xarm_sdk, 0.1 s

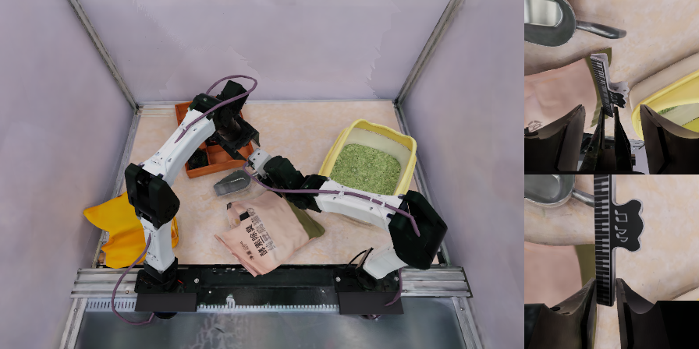R 292 -38 143, 68 35 -65, 67 -65 36, 19. L 362 49 216, 28 -20 -94, 64 -70 33, 53. Camera -166 -16 970, 50 3 -87, 0 -100 -3
right.set_servo_cartesian([291.8, -38.2, 143.0, 151.0, -42.3, 66.4])
right.set_gripper_position(183)
left.set_servo_cartesian([361.5, 48.6, 216.4, 160.4, -3.7, 43.7])
left.set_gripper_position(504)

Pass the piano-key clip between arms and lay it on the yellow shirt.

right.set_servo_cartesian([296.7, -42.4, 160.6, 149.8, -45.2, 64.8])
right.set_gripper_position(0)
left.set_servo_cartesian([362.7, 47.0, 191.7, 159.8, -2.4, 44.7])
left.set_gripper_position(506)
